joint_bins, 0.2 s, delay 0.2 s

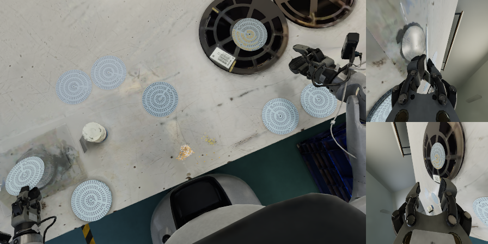R joints -106 -63 128 -118 19 41 38, 399 -431 154, 86 18 -48, -47 -10 -88, 48. L joints 96 9 -38 -115 -84 -40 22, 341 469 85, 88 4 -48, 48 2 88, 2. Camera 233 4 859, 15 -6 -99, -39 -92 0

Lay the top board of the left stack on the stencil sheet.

128 128 128 128 128 128 128 101 128 121 127 133 132 130 128 0
